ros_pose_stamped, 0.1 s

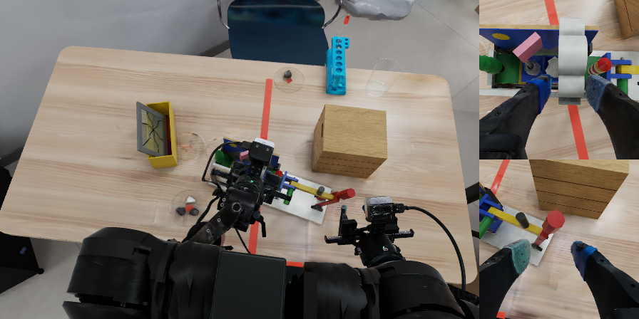R 204 -192 165, 79 17 -58, 20 -98 0, 39. L 264 16 149, 63 -13 -76, -23 -97 -2, 33. Camera -6 22 863, 38 5 -92, 13 -99 0
right_pose: {position: {x: 0.2040, y: -0.1922, z: 0.1646}, orientation: {x: -0.885, y: -0.090, z: -0.453, w: 0.049}}
right_gripper: {position: 0.0385}
left_pose: {position: {x: 0.2636, y: 0.0162, z: 0.1486}, orientation: {x: 0.933, y: -0.110, z: 0.342, w: 0.031}}
left_gripper: {position: 0.0334}

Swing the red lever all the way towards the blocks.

right_pose: {position: {x: 0.2041, y: -0.1924, z: 0.1647}, orientation: {x: -0.885, y: -0.089, z: -0.454, w: 0.048}}
right_gripper: {position: 0.0376}
left_pose: {position: {x: 0.2614, y: 0.0181, z: 0.1734}, orientation: {x: 0.928, y: -0.111, z: 0.353, w: 0.035}}
left_gripper: {position: 0.0340}
